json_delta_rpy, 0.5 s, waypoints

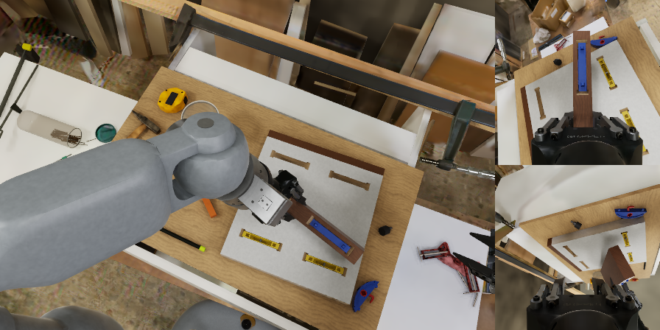R 400 -263 574, 31 76 -57, -93 38 0, 44. L 364 4 501, 22 -45 -87, -91 24 -35, 28. Camera 167 18 1161, 34 15 -93, 42 -91 0

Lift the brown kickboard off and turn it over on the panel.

{"right": {"position": {"x": -0.4, "y": -0.3, "z": -1.0}, "rotation": {"roll": -0.4, "pitch": 0.2, "yaw": -0.1}}, "left": {"position": {"x": 11.9, "y": 3.1, "z": -1.2}, "rotation": {"roll": 7.9, "pitch": 13.3, "yaw": 15.5}, "grip": 0.00}}
